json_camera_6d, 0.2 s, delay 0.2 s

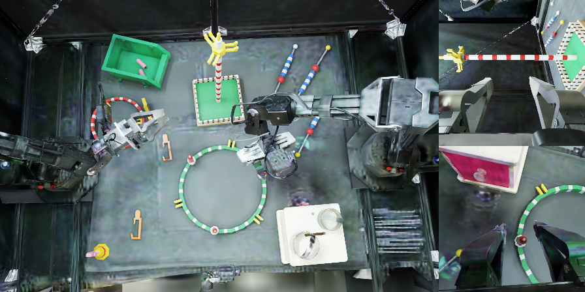R 139 71 945, 23 78 58, -93 36 -11, 35. L -145 -75 889, 80 -59 13, 0 21 98, 49. Camera 1052, 0 -21 -98
{"right": {"position": [0.139, 0.071, 0.945], "rotation": [0.294, 0.513, -0.807, -0.927, 0.359, -0.109], "gripper": 0.035}, "left": {"position": [-0.145, -0.075, 0.889], "rotation": [0.599, 0.783, -0.165, -0.001, 0.207, 0.978], "gripper": 0.049}}

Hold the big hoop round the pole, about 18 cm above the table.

{"right": {"position": [0.119, 0.049, 0.963], "rotation": [0.333, 0.498, -0.801, -0.903, 0.412, -0.120], "gripper": 0.036}, "left": {"position": [-0.145, -0.076, 0.889], "rotation": [0.601, 0.782, -0.166, 0.000, 0.207, 0.978], "gripper": 0.050}}
